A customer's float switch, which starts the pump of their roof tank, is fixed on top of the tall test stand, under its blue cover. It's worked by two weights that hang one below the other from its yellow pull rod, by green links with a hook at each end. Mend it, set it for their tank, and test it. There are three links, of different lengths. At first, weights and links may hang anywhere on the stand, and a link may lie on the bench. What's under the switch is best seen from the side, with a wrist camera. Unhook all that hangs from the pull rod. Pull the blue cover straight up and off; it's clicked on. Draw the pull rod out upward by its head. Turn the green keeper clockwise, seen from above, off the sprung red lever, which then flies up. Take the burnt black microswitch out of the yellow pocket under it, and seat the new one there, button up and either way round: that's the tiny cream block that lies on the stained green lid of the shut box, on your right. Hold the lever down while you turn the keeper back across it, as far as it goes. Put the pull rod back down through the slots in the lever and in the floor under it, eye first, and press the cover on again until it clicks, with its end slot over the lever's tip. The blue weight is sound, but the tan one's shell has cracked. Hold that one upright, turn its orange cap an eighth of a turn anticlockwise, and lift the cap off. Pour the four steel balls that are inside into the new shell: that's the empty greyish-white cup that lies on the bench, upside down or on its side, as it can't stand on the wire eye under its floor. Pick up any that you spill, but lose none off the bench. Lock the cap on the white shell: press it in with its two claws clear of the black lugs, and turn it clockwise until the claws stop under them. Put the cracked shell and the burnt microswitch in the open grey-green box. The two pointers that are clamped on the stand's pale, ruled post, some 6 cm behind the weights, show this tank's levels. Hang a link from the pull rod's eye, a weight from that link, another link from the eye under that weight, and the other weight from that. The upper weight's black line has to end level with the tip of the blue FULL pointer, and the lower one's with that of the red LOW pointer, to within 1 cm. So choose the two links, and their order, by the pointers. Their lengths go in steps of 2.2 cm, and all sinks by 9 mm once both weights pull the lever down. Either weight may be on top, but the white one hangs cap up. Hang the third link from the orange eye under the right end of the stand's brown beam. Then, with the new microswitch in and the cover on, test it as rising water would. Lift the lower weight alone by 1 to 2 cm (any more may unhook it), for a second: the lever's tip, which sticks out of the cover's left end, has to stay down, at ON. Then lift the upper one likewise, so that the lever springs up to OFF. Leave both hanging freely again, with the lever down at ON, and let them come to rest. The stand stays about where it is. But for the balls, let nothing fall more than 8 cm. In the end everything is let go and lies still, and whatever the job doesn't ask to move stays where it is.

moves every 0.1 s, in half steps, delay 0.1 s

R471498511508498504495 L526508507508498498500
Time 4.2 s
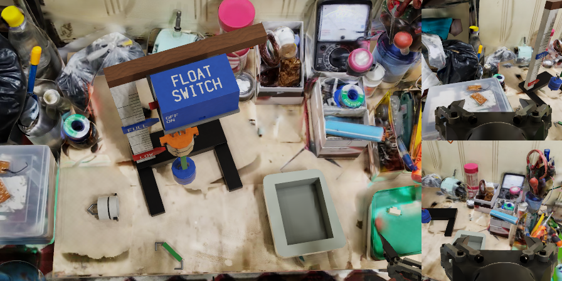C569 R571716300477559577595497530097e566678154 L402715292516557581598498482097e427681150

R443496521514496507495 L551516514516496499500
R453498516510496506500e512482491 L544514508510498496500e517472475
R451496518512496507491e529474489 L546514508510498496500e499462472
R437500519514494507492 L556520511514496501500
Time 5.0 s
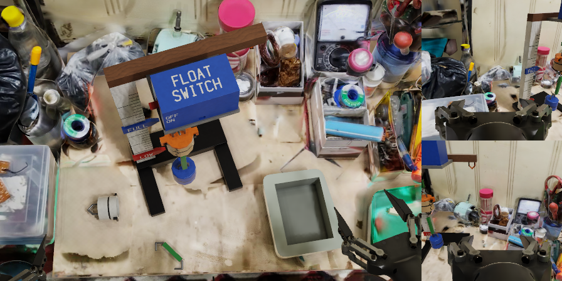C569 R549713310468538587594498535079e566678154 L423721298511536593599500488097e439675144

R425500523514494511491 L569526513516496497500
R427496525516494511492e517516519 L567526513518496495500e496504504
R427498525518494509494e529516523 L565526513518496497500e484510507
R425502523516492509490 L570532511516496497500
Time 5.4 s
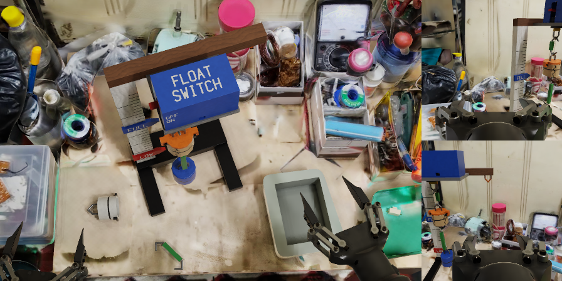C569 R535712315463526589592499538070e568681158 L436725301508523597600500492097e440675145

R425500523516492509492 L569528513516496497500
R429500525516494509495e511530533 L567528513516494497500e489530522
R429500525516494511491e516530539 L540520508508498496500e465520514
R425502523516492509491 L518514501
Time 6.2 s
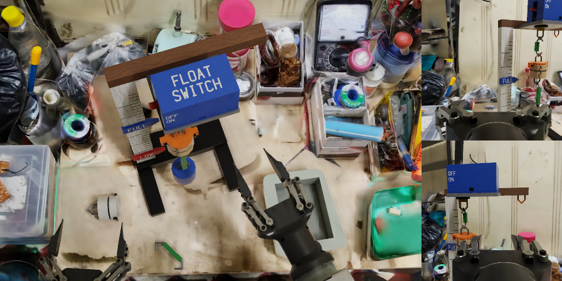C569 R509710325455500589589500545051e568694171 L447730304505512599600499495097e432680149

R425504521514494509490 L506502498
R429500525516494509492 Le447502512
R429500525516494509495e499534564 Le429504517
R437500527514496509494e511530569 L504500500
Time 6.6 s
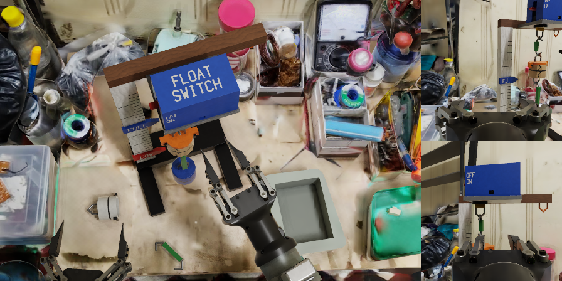C569 R494708331452485586588499548040e564702182 L448730304505512599600499495097e422681150

R441504521508494504495
R455504520506496502500 Le461502512
R471496517506498504500e510512540 Le453502516
R479498517e522508541 L504500500
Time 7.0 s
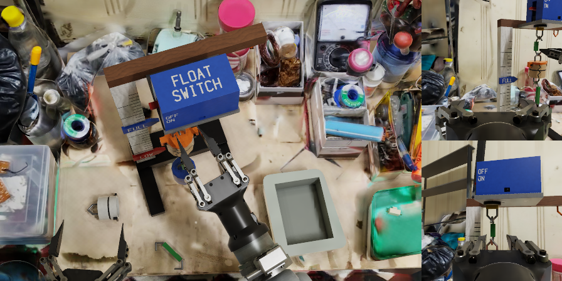C569 R485708336451478584587499550036e565707192 L448730304505512599600499495097e416681152

R479500513
R485498513
R489498514e515504527 Le475502511
R491496512e521502529 Le471502513
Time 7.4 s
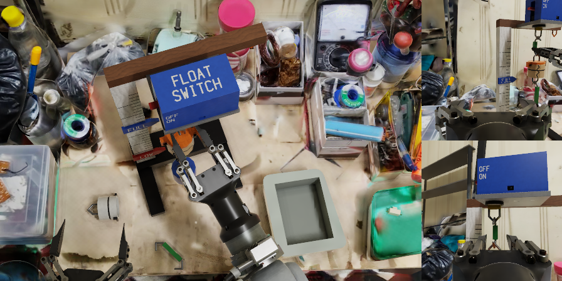C569 R483707339451478584586499550036e567708198 L448730304505512599600499495097e413681153

R490500508
R492500508
R492500510
R492498510e515500523
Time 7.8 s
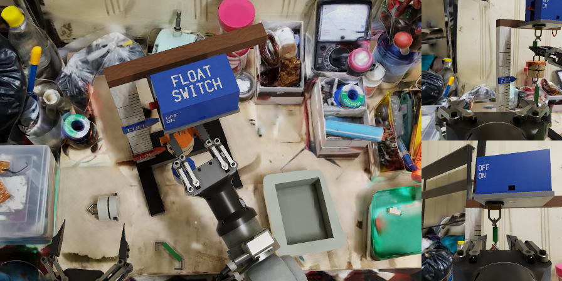C569 R481707341450478584586498551036e569708202 L448730304506512599600499495097e409681155

R494498506e521498523 Le488502507
R496502500 Le488502507
R498504498
hold
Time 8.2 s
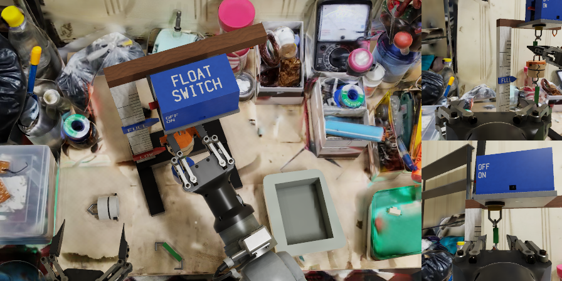C569 R481707341450478584586499551036e570708204 L448730304506512599600499495097e408681155

hold
hold
R500500500500500500465
R500500500500500500465
R500500500500500500477
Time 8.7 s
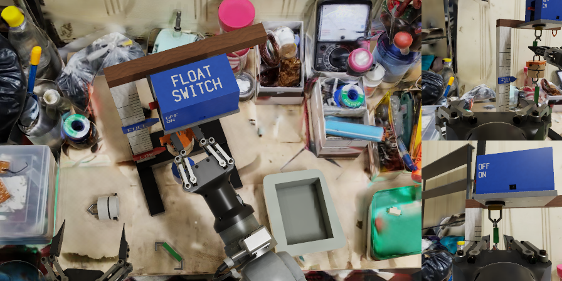C569 R480707341450478584586499551009e571708204 L448730304506512599600499495097e408681155

R500500500500500500492
R500500500500500500492
R500500500500500500492
hold
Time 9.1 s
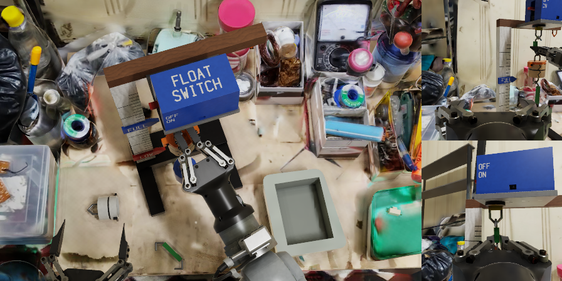C569 R480707341450478584586499551009e571708205 L448730304506512599600499495097e408681155

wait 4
R498492500
R498486500
R498480498
R496476498
R498484496488500495492e522492501
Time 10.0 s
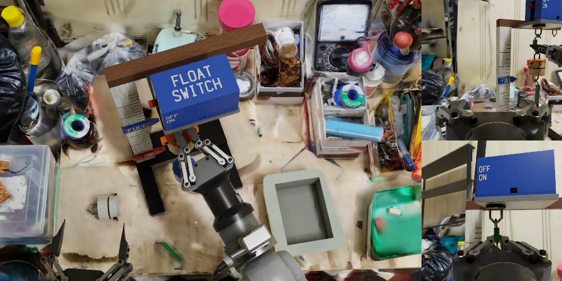C569 R480705341450479584586499551009e572708205 L448730304506512599600499495097e408681155

R500492496478500489492e528490499
R500492494477498487492
R500492496476500489492
R500486504488500493492
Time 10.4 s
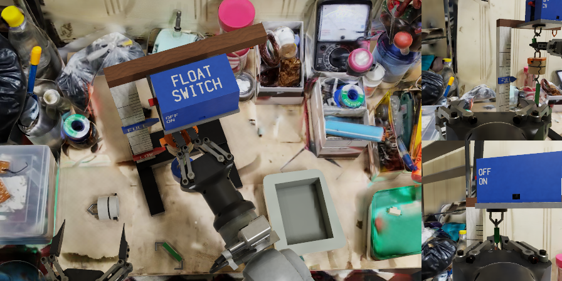C569 R480706341449499586586500551009e575707205 L448730304506512599600499495097e408681155

R496480510
R491484520
R489488524
R499498520
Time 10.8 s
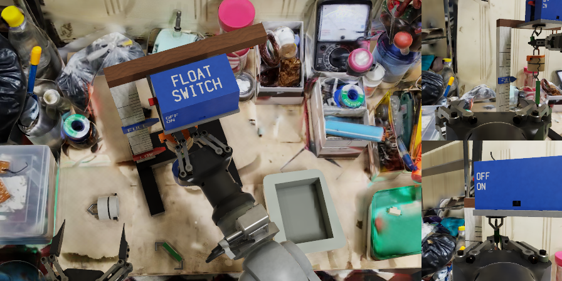C569 R479704344449501586586500551009e574708207 L448730304506512599600499495097e408681155

R507502514502502502492
R527502527502506502492
R542498542502508500492
R552494552502510500492
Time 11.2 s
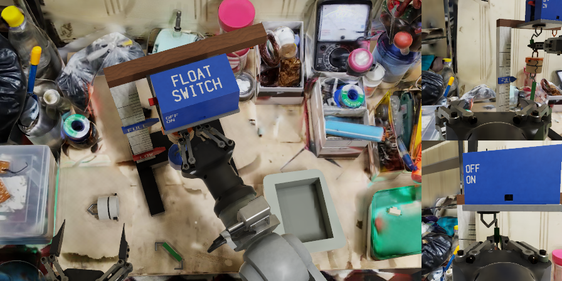C569 R483706349451501587587500549009e574708209 L448730304506512599600499495097e408681155

R556496553502510500492
R556500553502508500492
R558500555502508500492
R555492559502508500492
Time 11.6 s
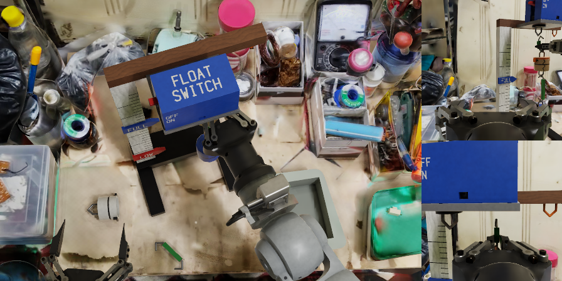C569 R493708359456501590590500544009e574709213 L448730304506512599600499495097e408681155

R552486556502508500492
R532486535502506500492
R525486531
R523484533502504500492
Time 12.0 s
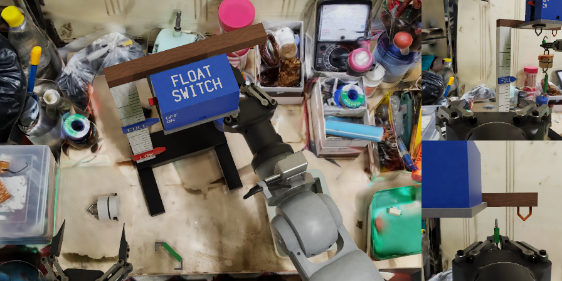C569 R500707367459501591591501541009e574709218 L448730304506512599600499495097e408681155

R528478537504504500492
R519486525
R517488519502502500492
R517488515
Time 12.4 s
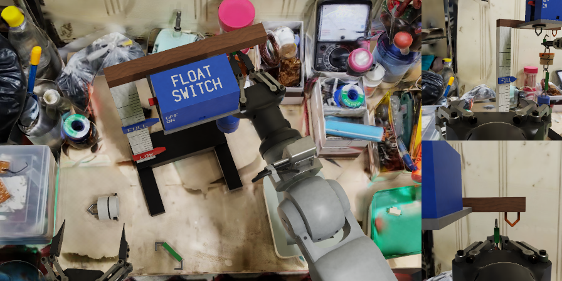C569 R504705372461500592592500539009e575709221 L448730304506512599600499495097e408681155

R517486513502504500492
R516486511
R512486509
R512486511
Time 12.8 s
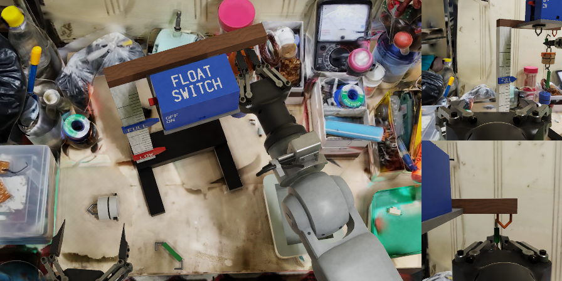C569 R507704374463500593593500537009e575709222 L448730304506512599600499495097e408681155

R512486511
R512488509
R510488506
R508490504
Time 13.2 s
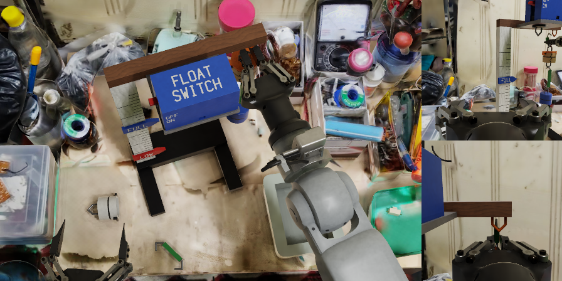C569 R508703375463500593593500537009e575708223 L448730304506512599600499495097e408681155

R504490504
R502492504
R502492502
R502490502
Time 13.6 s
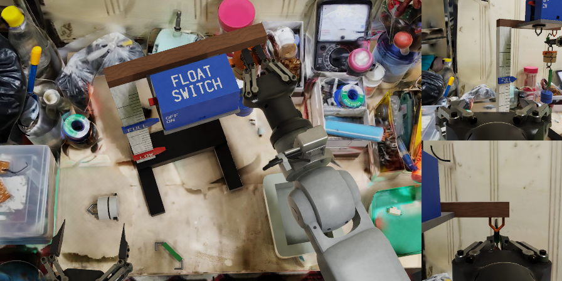C569 R509703376463500593593500537009e576708223 L448730304506512599600499495097e408681155

R502490502
R502490502
R502490502
R502490502
